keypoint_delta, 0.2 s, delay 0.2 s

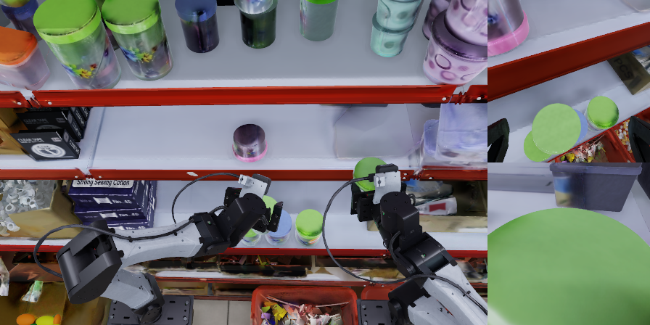R 239 918 497, -13 35 93, 99 0 14, 74. L -14 997 502, 39 55 74, 90 -6 -44, 98. Camera 1339, -5 85 52, 100 6 0

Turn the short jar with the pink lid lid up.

R500504500511499503500497498 L407447532513482499512471518
